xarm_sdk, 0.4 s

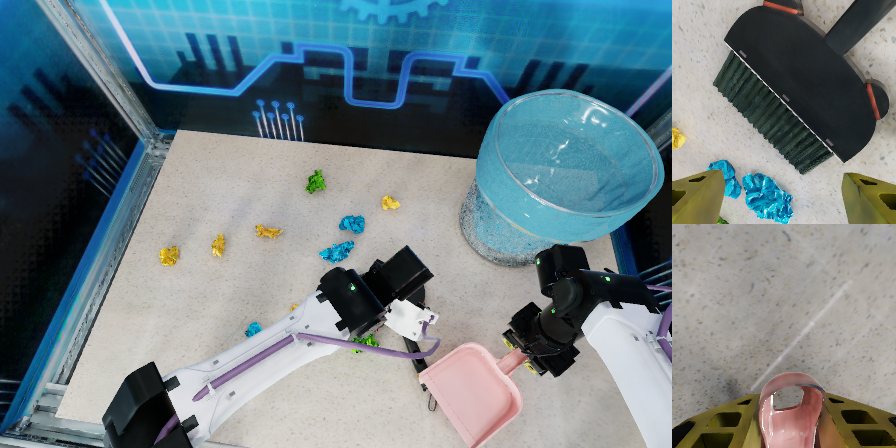R 302 -311 87, -15 -2 -99, -75 -64 13, 25. L 376 -53 100, 39 -16 -91, -83 35 -42, 58. Camera 174 -8 763, 45 7 -89, 13 -99 -1
right.set_servo_cartesian([301.8, -310.6, 87.2, 172.4, 4.6, -50.1])
right.set_gripper_position(225)
left.set_servo_cartesian([376.1, -53.4, 99.7, -155.0, 0.4, -112.8])
left.set_gripper_position(531)

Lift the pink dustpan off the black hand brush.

right.set_servo_cartesian([271.9, -325.4, 90.8, 172.9, 7.6, -73.6])
right.set_gripper_position(0)
left.set_servo_cartesian([357.2, -72.5, 101.3, -158.6, 6.3, -120.6])
left.set_gripper_position(485)
